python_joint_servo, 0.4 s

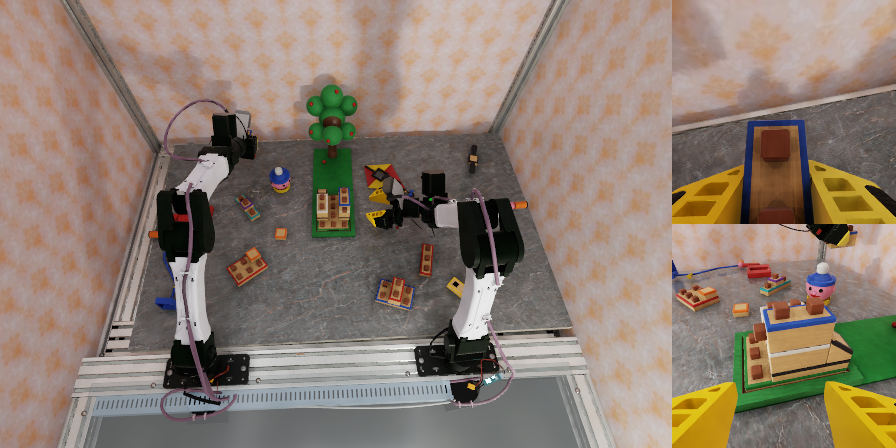R joints 3 112 56 16 -68 -38, 401 -128 92, 23 94 -25, 97 -24 -1, 55. L joints -2 136 113 -13 1 5, 648 242 114, 80 -9 -59, -16 -99 -6, 31. Camera -175 4 956, 52 -3 -85, -5 -100 0
right.servo_j([0.052, 1.961, 0.982, 0.274, -1.185, -0.666])
right.gripper.move(0.055)
left.servo_j([-0.037, 2.368, 1.964, -0.222, 0.016, 0.094])
left.gripper.move(0.031)

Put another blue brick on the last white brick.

right.gripper.move(0.056)
left.servo_j([-0.172, 2.114, 1.890, -0.375, -0.223, -0.027])
left.gripper.move(0.000)
